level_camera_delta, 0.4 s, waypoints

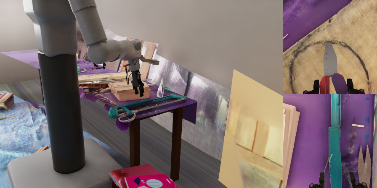R -14 422 1265, 14 99 9, 54 0 -84, 42. L -306 402 1809, 19 93 32, 93 -7 -36, 50. Camera 500, 0 32 95, 100 0 0

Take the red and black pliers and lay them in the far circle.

R500541499500500500501 L499539499500500500458
